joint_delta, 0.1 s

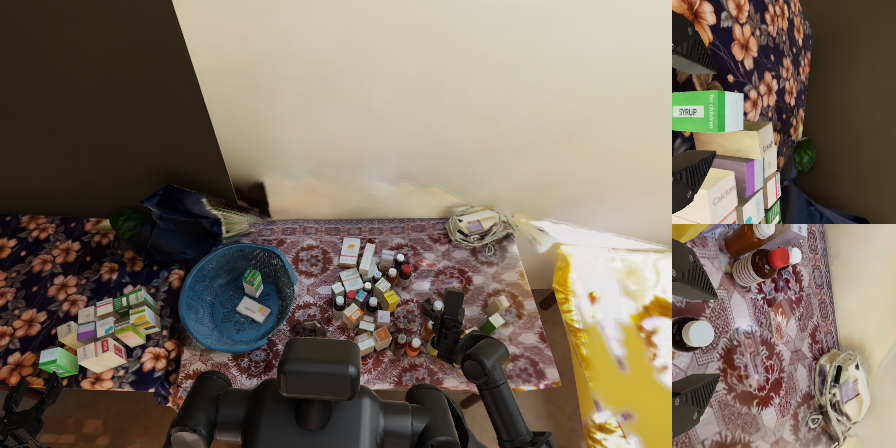R joints 30 -46 -30 -143 -92 53 -51, 403 -358 130, 72 -8 -69, -10 -99 1, 71. L joints 27 25 93 -78 11 19 -73, 102 800 138, 88 29 -38, 31 -95 0, 73. Camera -114 -42 1305, 57 3 -82, 6 -100 1

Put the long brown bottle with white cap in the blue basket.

R498517556528581478547501 L500500500500500500500501
